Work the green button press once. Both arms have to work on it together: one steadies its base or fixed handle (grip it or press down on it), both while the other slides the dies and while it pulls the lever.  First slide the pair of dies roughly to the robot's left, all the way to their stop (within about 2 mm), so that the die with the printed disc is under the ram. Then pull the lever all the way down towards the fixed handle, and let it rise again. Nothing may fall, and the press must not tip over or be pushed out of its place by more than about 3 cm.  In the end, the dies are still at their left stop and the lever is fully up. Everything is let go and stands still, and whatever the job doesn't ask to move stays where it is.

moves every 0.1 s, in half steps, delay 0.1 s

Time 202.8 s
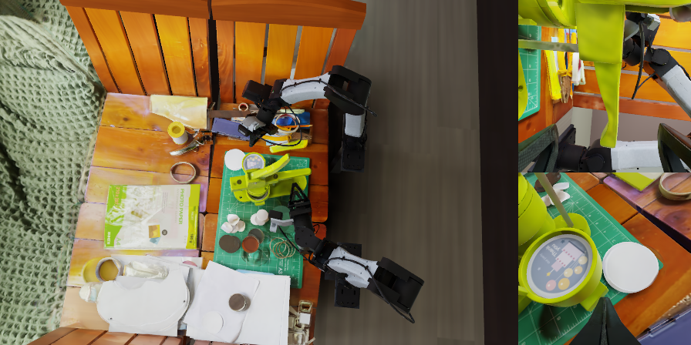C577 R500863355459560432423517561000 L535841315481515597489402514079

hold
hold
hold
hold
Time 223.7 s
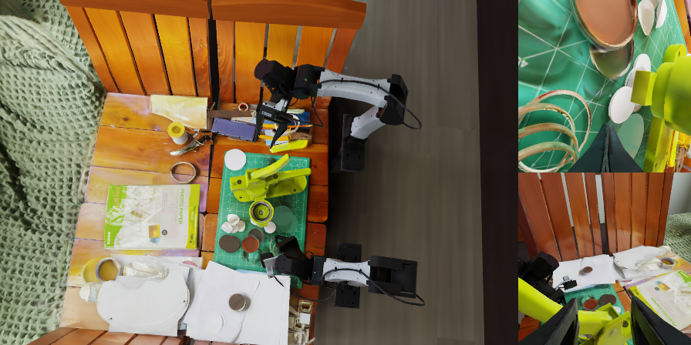C577 R509792336463514408407500537043 L522875280454568557471427563000

L494506506500500494500
L490514510502500488500
L484518513505502484500
L474506515506502488500
L475500517504502494500
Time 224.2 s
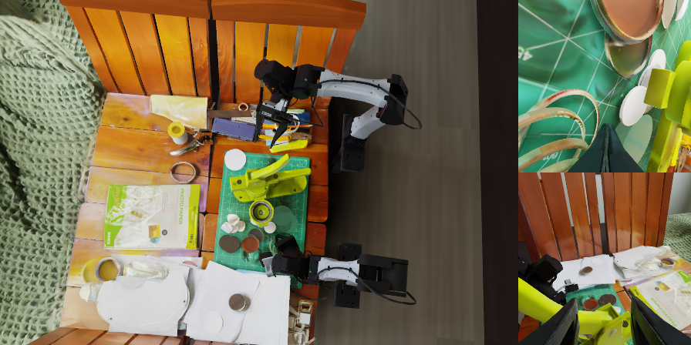C577 R509792336463514408407500537043 L522878281460571558466429562000

L483498517
L491498520
L491498520
L492498516
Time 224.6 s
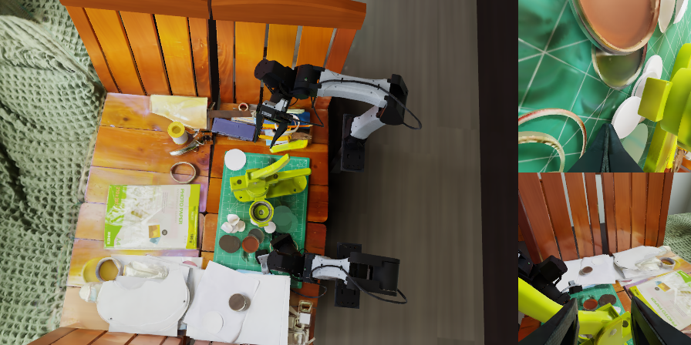C577 R509792336463514408407500537043 L520879283461570560466429561000

L492498514
L490498516
L490498516
L490498512
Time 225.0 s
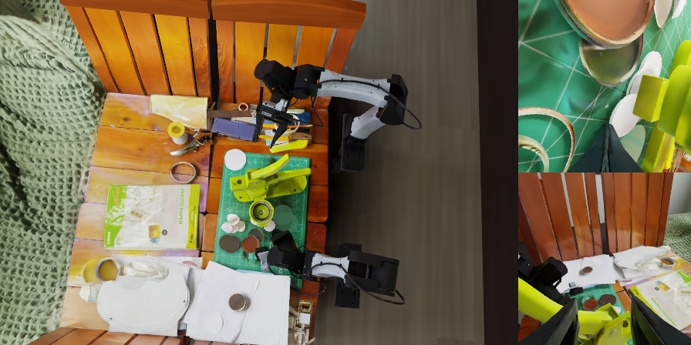C577 R509792336463514408407500537043 L519879286461570560465429561000

L490498506
L492498504
L492498504
L494498502
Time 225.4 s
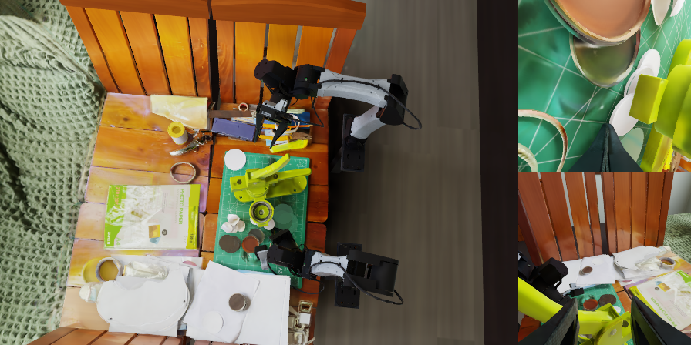C577 R509792336463514408407500537043 L519879287462570560465429561000

L494498502
L496498500
hold
hold
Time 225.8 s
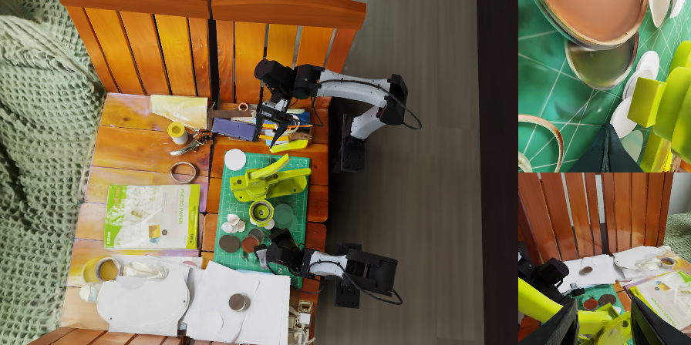C577 R509792336463514408407500537043 L519879287462571560465429561000

hold
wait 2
L500498504
L498498510
L497496518
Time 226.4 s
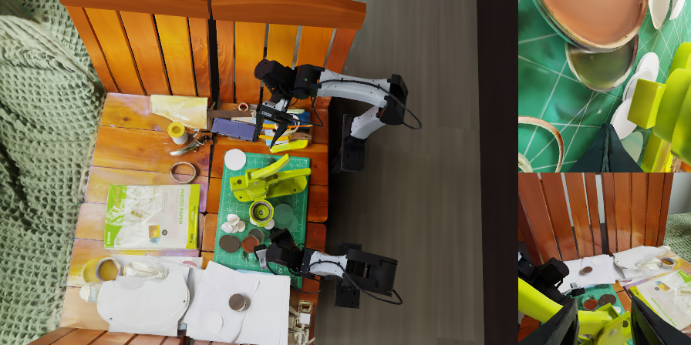C577 R509792336463514408407500537043 L518879287461571559465429562000

L495496522
L495496518
L493496518
L491496520
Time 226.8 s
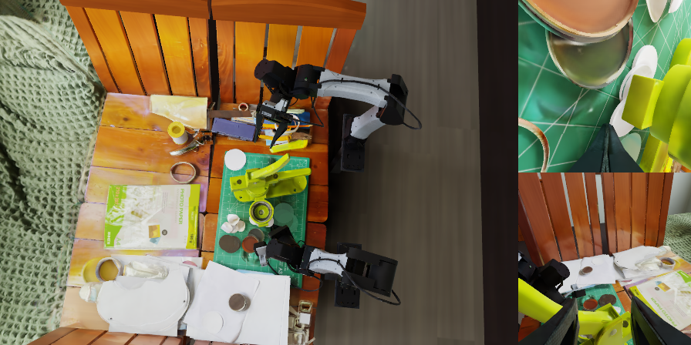C577 R509792336463514408407500537043 L518879289462572559464430562000

L491496520
L489496520
L489496520
L489496518
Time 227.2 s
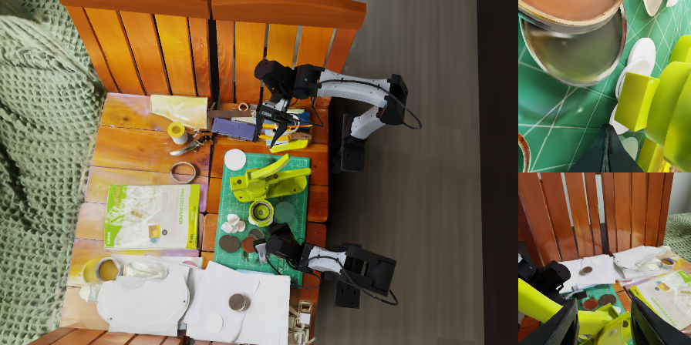C577 R509792336463514408407500537043 L518879292463572559464430562000

L490496514
L490496508
L490496504
L490496502
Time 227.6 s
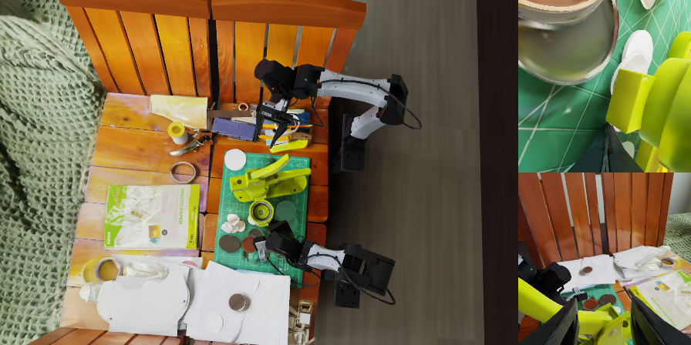C577 R509792336463514408407500537043 L518879293463572559464430562000

L492496502
L492496502
L494496502
L496496502
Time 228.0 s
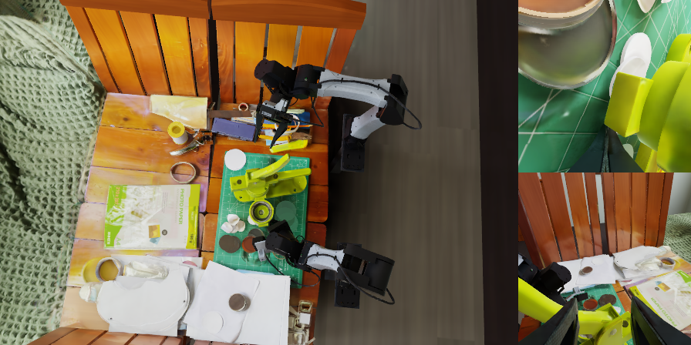C577 R509792336463514408407500537043 L517879293462571559464430562000

L496496502
L498496502
L498496502
L498496502
L498496502
L498496502
L498496502
L498496502
L498496502
L498496502
L506488496
L514480488
L530480491
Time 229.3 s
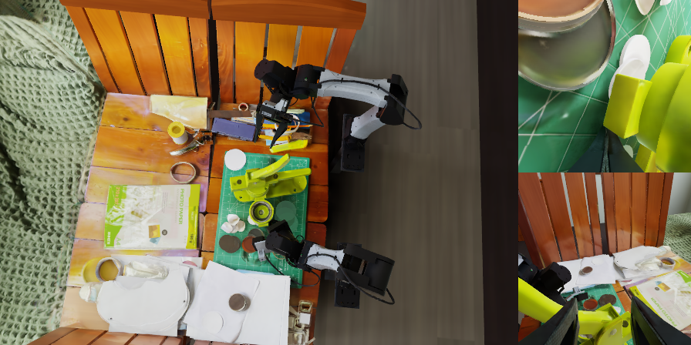C577 R509792336463514408407500537043 L517878293461571559465429561000

L548492492
L560522492496500490500
L564544492497500484500
L550550490495498484500
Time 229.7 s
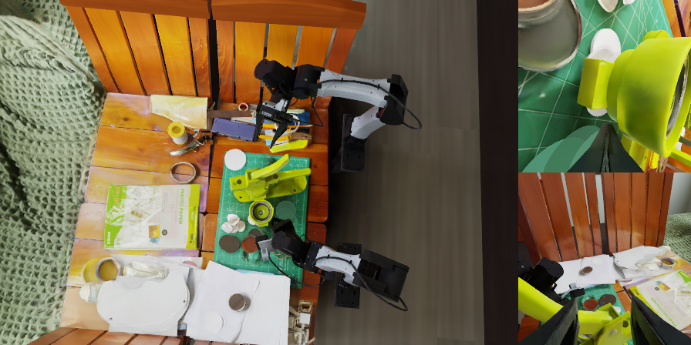C577 R509792336463514408407500537043 L520873294458567561470426560000

L536548487496498488500
L522538485496498490500
L519534483496498490500
L515526478496498490500
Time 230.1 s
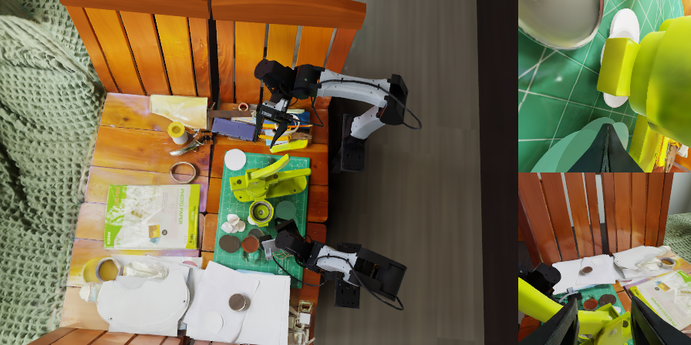C577 R509792336463514408407500537043 L522876295459567561469426560000

L513526474494498490500
L515528474494500488500
L515526476494504488500
L515524478496504488500
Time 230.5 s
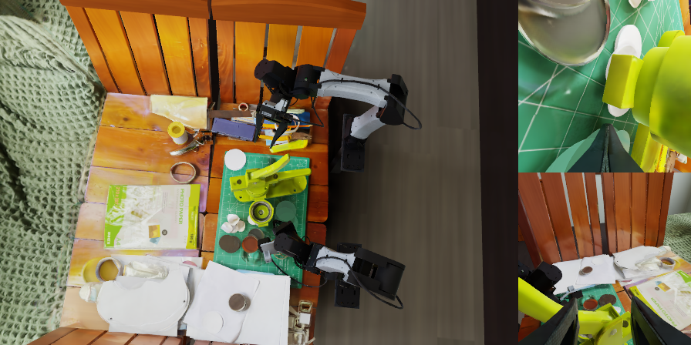C577 R509792336463514408407500537043 L520876292457567560467426559000

L513522480496506490500
L516522487496506488500
L522522491496506488500
L524520493496506488500
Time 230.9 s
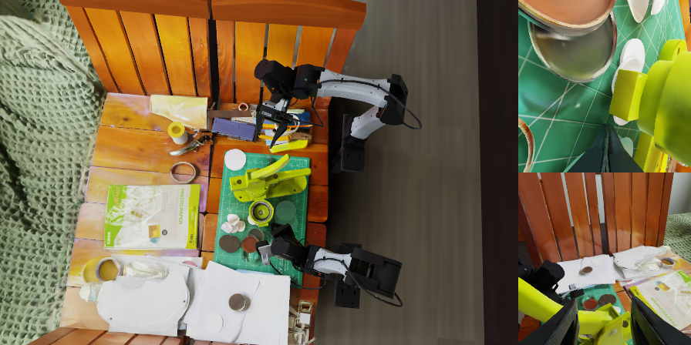C577 R509792336463514408407500537043 L518877290456567559468426559000

L526522493496506488500
L526522493496504488500
L524520493496504488500
L522520493498502488500
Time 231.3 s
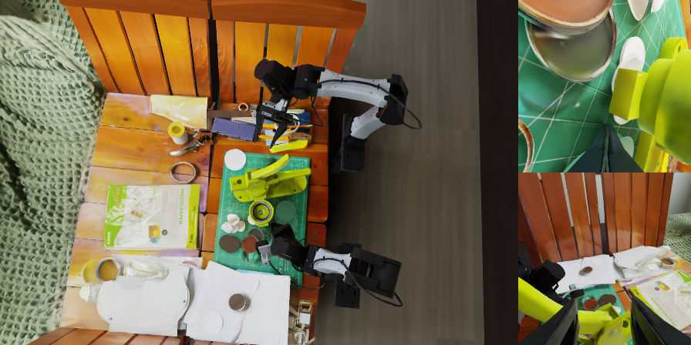C577 R509792336463514408407500537043 L519877290457568560468427560000

L518516495498502490500
L514512496498502494500
L510508498
L506506498
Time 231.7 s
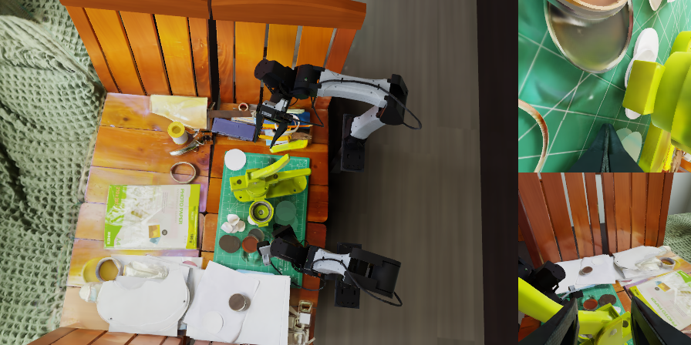C577 R509792336463514408407500537043 L521879290461570560466428561000

L506506498
L506506498
L506504498
L506504498
L506504498
L506504498
L506504496
L504504496
L504504496
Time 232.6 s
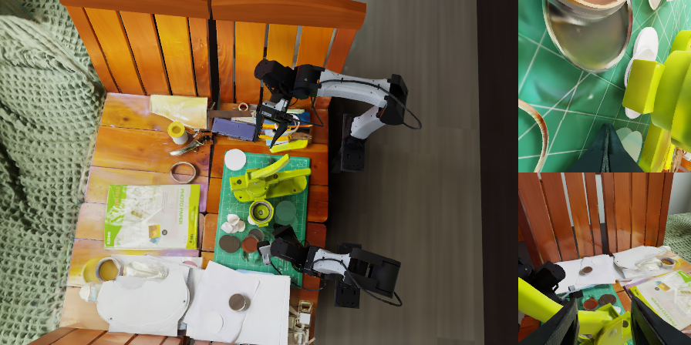C577 R509792336463514408407500537043 L521879290461570560466428561000

L510490502
L516474505
L531464525
L537458547
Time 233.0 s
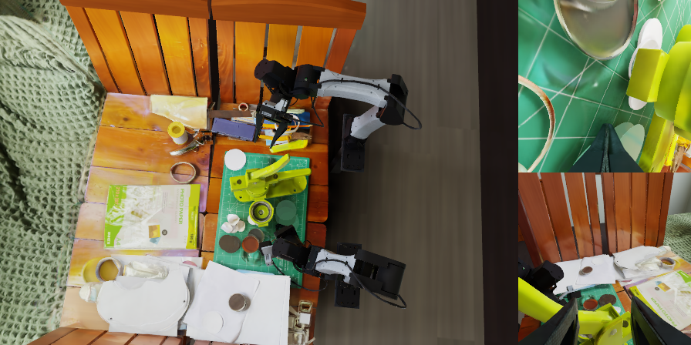C577 R509792336463514408407500537043 L523877290462571559465430562000

L529468543
L527480543502490500500
L527488547502486500500
L526486551504488504500
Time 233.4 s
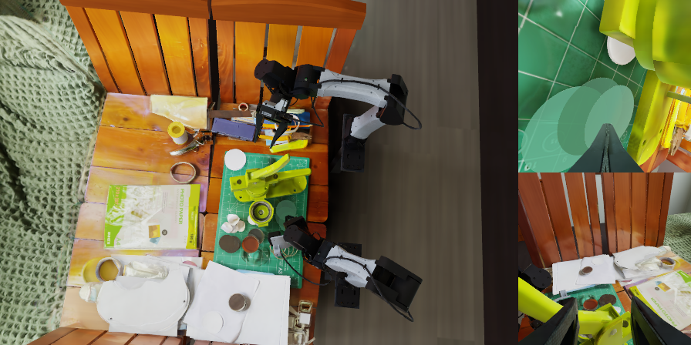C577 R509792336463514408407500537043 L532875297466573560467431565000

L522488555506486506500
L514490556510482510500
L500486550512482512500
L491490542514482510500
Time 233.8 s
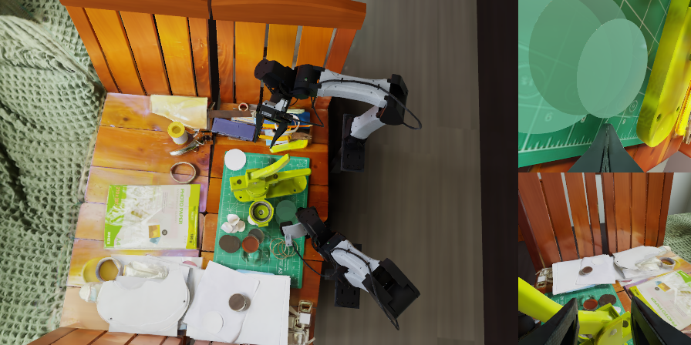C577 R509792336463514408407500537043 L543878305469575558467434568000

L481494533514482510500
L481498527512486508500
L485502518508490506500
L486502506504490504500
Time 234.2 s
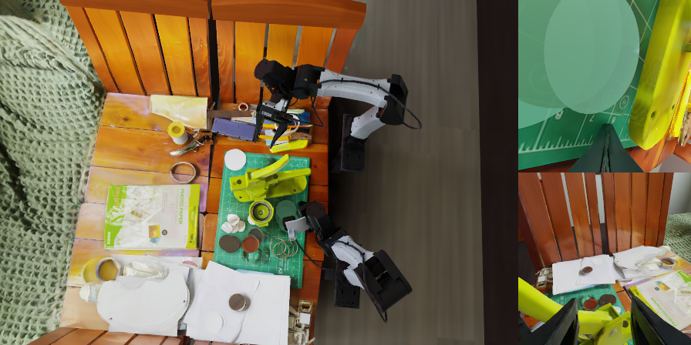C577 R509792336463514408407500537043 L543879309464572560467430564000

L488502500502492502500
L486502492500492502500
L480502485500494502500
L475502479
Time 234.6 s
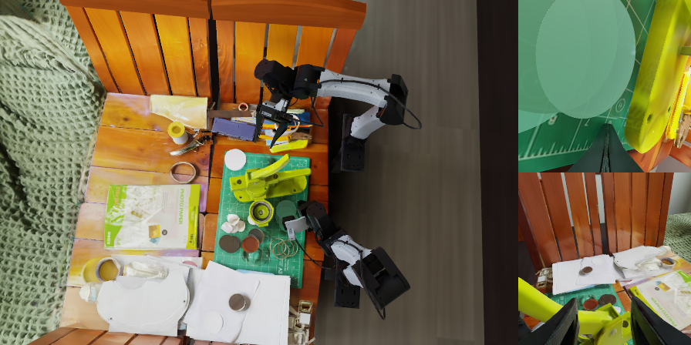C577 R509792336463514408407500537043 L542879310463570561467429562000

L471502473
L477502477
L483502479
L487502484
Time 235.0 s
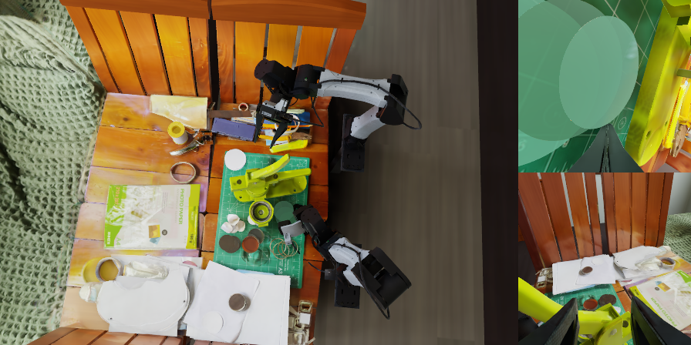C577 R509792336463514408407500537043 L538879306461570560465428560000

L487502484
L486502486
L487502484
L488502486
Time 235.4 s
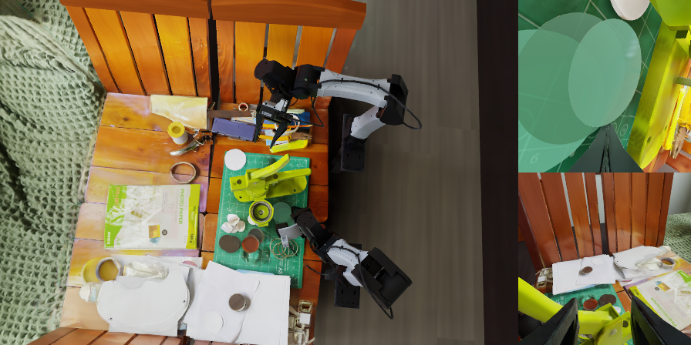C577 R509792336463514408407500537043 L536879304462569561465428560000

L492502490
L492502492
L492502492
L492502492
